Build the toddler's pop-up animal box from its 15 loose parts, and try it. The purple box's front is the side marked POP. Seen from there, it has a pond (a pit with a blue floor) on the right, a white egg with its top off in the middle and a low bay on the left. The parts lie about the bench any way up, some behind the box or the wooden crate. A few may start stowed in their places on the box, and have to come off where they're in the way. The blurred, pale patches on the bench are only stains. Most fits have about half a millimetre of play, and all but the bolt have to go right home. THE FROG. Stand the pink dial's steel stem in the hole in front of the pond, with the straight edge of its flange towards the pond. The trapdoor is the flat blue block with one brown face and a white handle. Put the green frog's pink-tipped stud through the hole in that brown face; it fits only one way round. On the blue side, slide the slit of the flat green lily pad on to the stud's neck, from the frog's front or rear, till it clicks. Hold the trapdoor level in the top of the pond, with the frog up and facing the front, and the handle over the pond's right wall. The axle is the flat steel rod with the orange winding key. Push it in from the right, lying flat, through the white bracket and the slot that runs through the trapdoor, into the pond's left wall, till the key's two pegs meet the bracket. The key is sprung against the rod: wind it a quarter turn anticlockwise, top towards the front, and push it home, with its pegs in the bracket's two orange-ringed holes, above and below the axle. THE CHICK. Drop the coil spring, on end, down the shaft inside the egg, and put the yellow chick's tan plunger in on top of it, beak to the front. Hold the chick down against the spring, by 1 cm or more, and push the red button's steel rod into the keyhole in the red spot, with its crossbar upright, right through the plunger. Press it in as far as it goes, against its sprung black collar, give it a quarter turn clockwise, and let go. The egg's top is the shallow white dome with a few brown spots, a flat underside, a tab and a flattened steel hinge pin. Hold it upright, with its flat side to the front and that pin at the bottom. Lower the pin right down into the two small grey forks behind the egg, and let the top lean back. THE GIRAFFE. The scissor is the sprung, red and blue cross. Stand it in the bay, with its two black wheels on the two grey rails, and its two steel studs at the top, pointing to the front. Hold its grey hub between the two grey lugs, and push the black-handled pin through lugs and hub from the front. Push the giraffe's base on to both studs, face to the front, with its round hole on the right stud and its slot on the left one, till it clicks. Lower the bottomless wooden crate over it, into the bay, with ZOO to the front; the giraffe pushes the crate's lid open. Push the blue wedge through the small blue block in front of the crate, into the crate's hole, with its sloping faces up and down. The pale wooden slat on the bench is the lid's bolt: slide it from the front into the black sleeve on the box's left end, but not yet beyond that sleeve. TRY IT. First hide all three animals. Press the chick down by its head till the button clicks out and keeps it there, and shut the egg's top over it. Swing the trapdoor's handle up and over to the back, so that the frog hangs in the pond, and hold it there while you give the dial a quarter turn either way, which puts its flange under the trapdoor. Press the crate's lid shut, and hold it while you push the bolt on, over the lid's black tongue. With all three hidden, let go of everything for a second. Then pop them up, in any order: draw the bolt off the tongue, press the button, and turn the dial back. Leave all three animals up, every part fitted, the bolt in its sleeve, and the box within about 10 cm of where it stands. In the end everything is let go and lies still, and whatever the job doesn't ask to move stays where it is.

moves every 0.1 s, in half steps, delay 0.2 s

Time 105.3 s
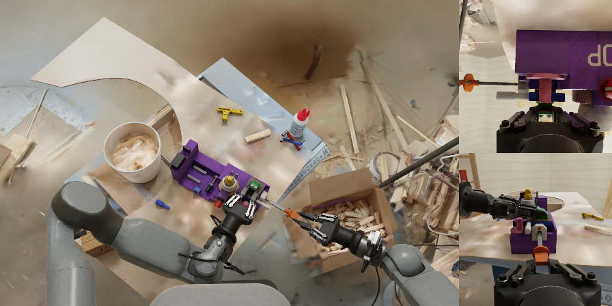C564 R542766331418531548551499586022e621686222 L513756351550519585414500551022e404700313

L502508496
L502508496
L502510498
L500512498
L500510498
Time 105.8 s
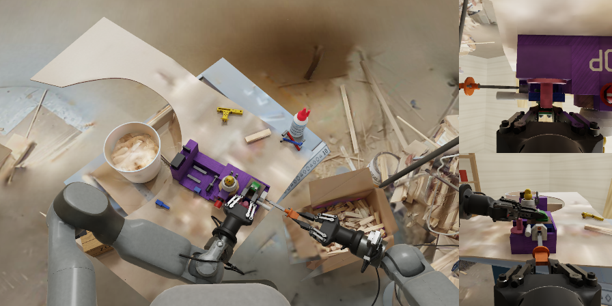C564 R542766331418531548551499586022e621686222 L514758351550519585414500551022e404701313

L500510498
L500510498
L500508498
L500506498
hold
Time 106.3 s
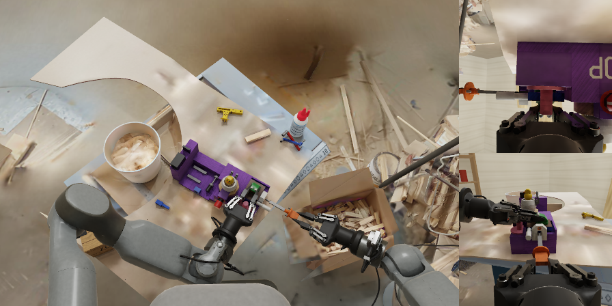C564 R542766331418531548551499586022e621686222 L514760351550519585414500551022e405702313

hold
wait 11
R500498500500500498490
R500498502502500498490
hold
R496502500
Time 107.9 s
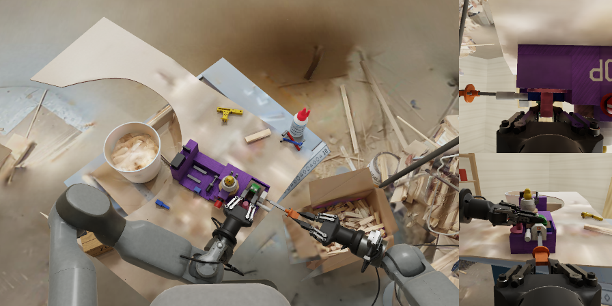C564 R542766331418531549551499586022e621686222 L514760351550519585414500551022e405703312

hold
hold
R496500502
R494500501
R494500501
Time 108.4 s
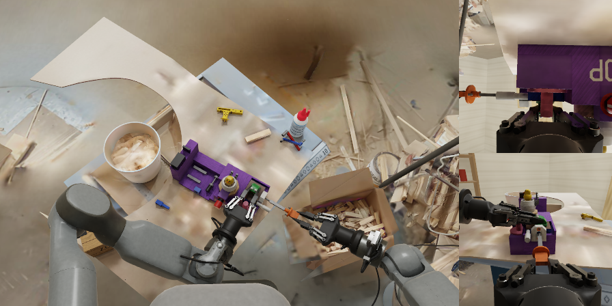C564 R542765332418531549551498586022e621686222 L514760351550519585414500551022e405703312

R496500504
R496500504
R494498503
R491498505
R491498507
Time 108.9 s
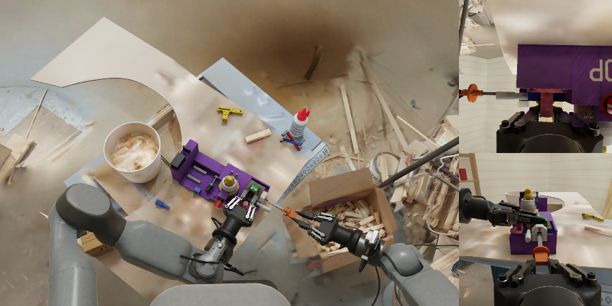C564 R541766332418531549551498586022e621685223 L514760351550519585414500551022e405703312

R491498507
R491496505
R491496505
R491498507
R489498507
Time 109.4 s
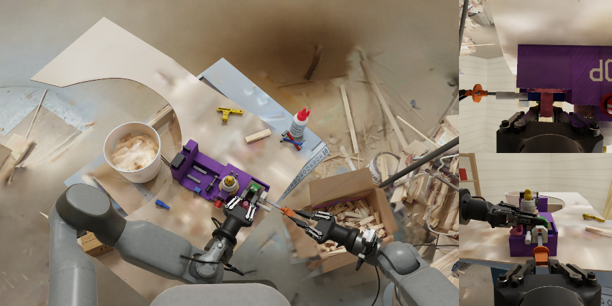C564 R539766333418531549551498586022e622685225 L514760351550519585414500551022e405703312

R489496505
R489496505
R491498507
R491498507
R491498505
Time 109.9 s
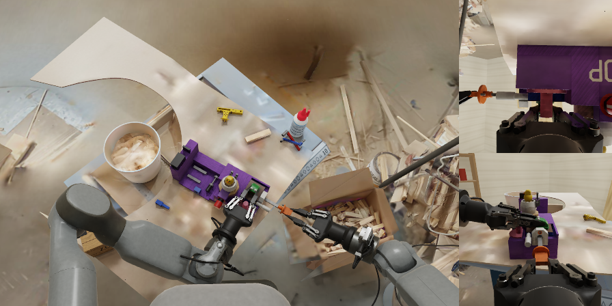C564 R537766334418531549551498586022e622684227 L513760351550519585414500551022e405703312

R491498505
R491498505
R489498507
R491498505
R491498505
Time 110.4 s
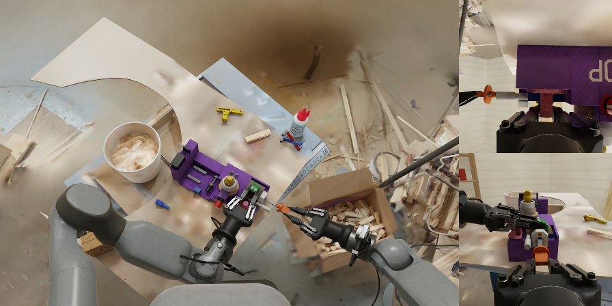C564 R535766335418531549551498586022e622684229 L513760351550519585414500551022e405703312

R491498505
R489498507
R491498505
R491498505
R491498505
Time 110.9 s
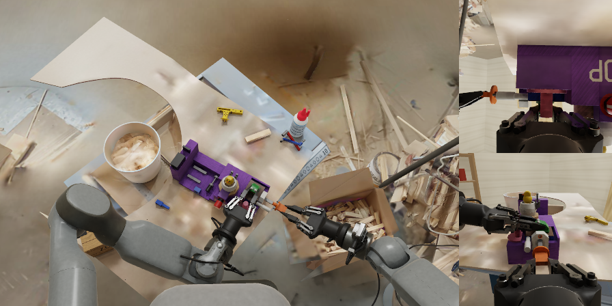C564 R533765336418531549551498586022e622683232 L513760351550519585414500551022e405703312

R491498507
R491498505
R491498505
R491498507
R491498507
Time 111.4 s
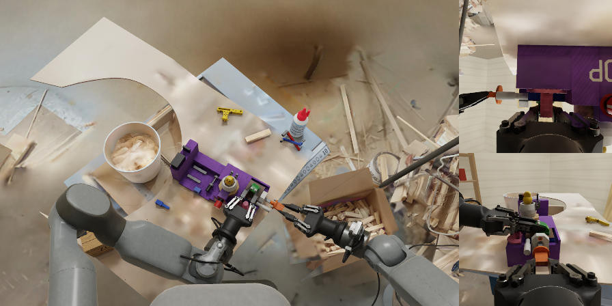C564 R531765337418531549551498586022e622682235 L513760351550519585414500551022e405703312

R491500505
R491500505
R491498505
R491498505
R491500505
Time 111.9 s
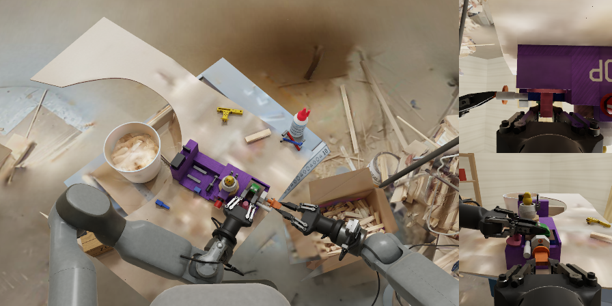C564 R529765339418531549551498586022e622682238 L514760351550519585414500551022e405703312

R496500504
hold
hold
hold
R498500502
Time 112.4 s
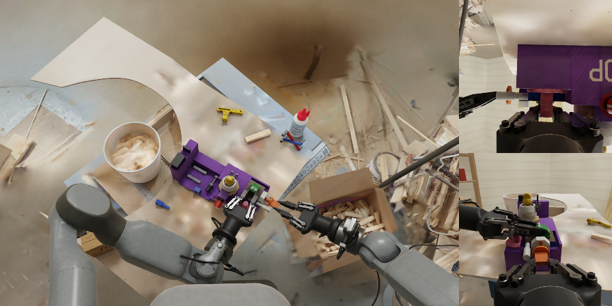C564 R528765339418531549551498586022e622681239 L514760351550519585414500551022e405703312

hold
R496500502
R496500502
R494500503
R494500503
R494500503
R496500504
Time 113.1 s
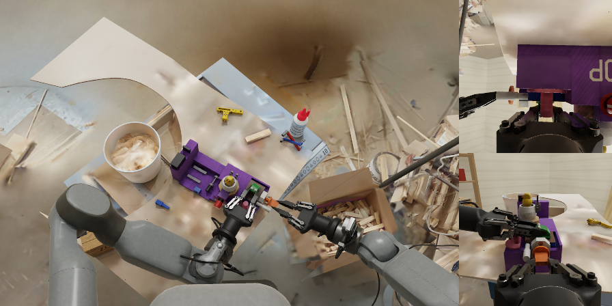C564 R527765340418531549551498586022e622681241 L514760351550519585414500551022e405703312

R494500503
R492500503
R494500503
hold
hold
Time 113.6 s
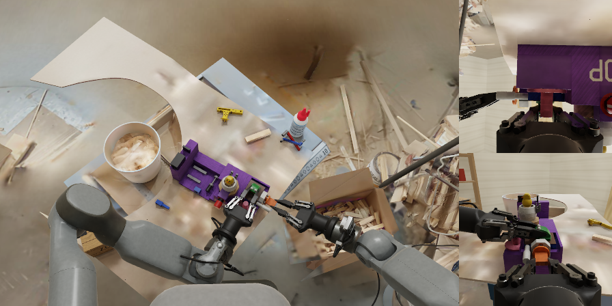C564 R526765341418531549551498586022e622680242 L514760351550519585414500551022e405703312

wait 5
R500496500513500489490
R502494498528500481490
R500494498532500482490
R500496498532502484490
R498496498532502484490
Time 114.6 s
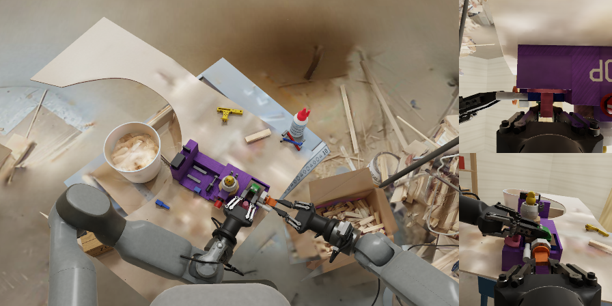C564 R526765341421532553550482585022e622681240 L514760351550519585414500551022e405703312

R498496498532502482490
R498496498532500482490
R498496498532500484490
R496496500532500484490
R494496499532502482490
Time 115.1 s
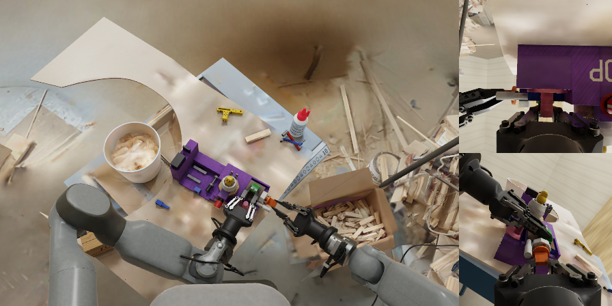C564 R527765341427528563544449574022e622681238 L514760351550519585414500551022e405703312

R494496499532502482490
R494496499532500484490
R494496499532498484490
R494498499532500482490
R494498499534500482490
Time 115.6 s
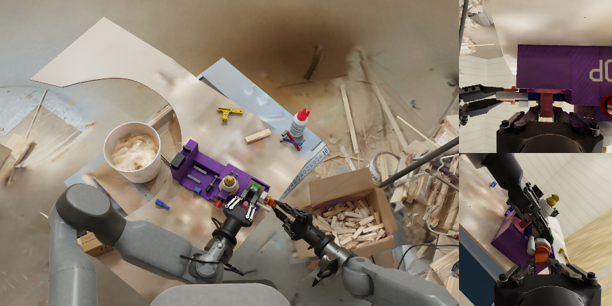C564 R527764341433520571533422553022e622680246 L514760351550519585414500551022e405703312

R494498499532498482490
R494498499532498482490
R494498499534500482490
R494498499534500482490
R492498499532498484490
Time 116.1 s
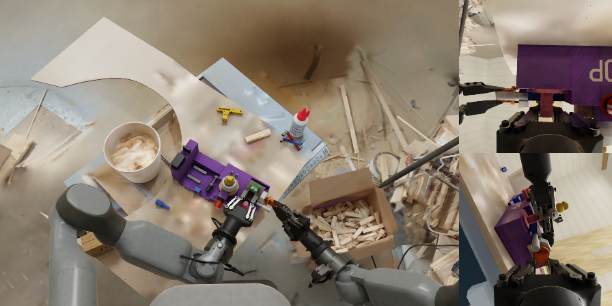C564 R527764341436509576517405526022e619681260 L514760351550519585414500551022e405703312

R494498501532498482490
R496500502534500482490
R496500502519500490490
R496500502e500508498
Re503504490
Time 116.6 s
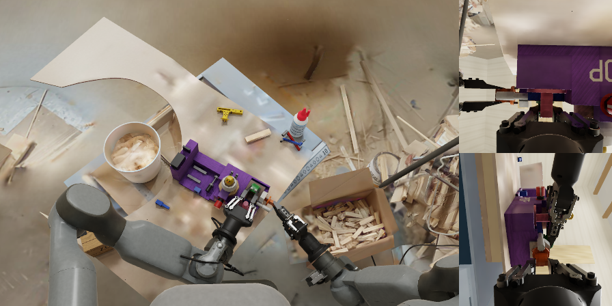C564 R527764341437498577501400498022e615686270 L514760351550519585414500551022e405703312

hold
R500500502
hold
R498500504
R496500504
R491500505
R491500507
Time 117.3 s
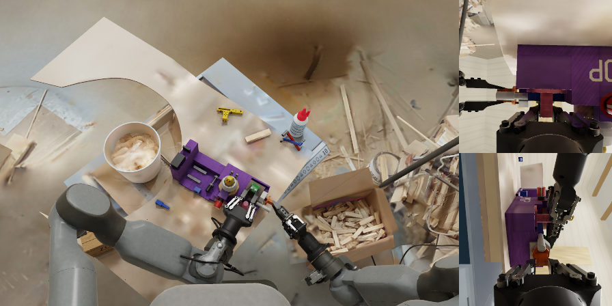C564 R526764341437497577501400497022e615687270 L513760351550519585414500551022e405703312

R493500505e503506492
R491498505e503506492
R493498505
R493500505
R496500504
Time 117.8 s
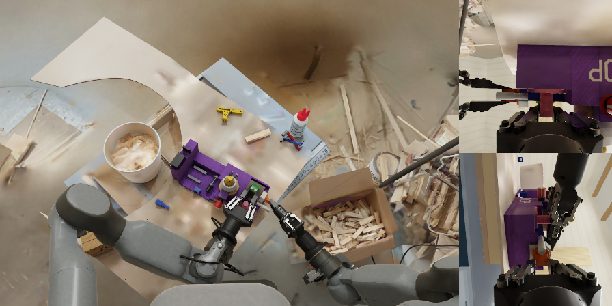C564 R525764342436497577501400497022e615688270 L513760351550519585414500551022e405703312

R496500504
R496498504
R496498504
R496500504
R496500504
R496500504
R496498504
R498500502
R500500500
R500500500500500500514 L500500500500500502514
R500500500500500500511 L500500500500500502511
R500500500500500500508 L500500500500500500509
hold
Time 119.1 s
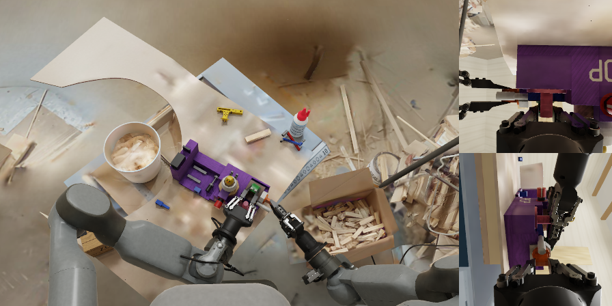C564 R525764342437497577501400497022e615688270 L514760351550519585414500551022e405702312

hold
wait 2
R505498494 L493498491
R509498489 L486494480
R517492474491496495500 L483484472
R522486462483494492500 L485472472
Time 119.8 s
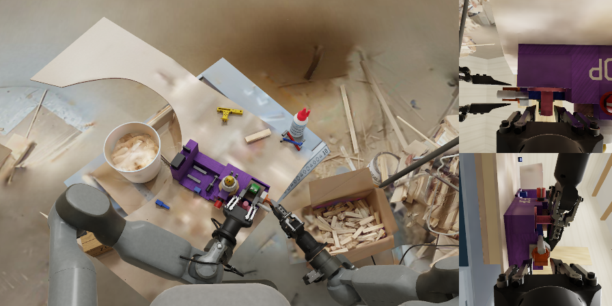C564 R525763341437497577501400497031e616687266 L513760349550519585414500551032e404702312

R533478472473494489500 L482466480492500497500
R522480482475496489500 L487480490492500497500
R527464493477498489500 L485474494488502497500
R517474488479496490500 L489486495490502497500
R527470493474496485500e485502388 L469448492477502489500
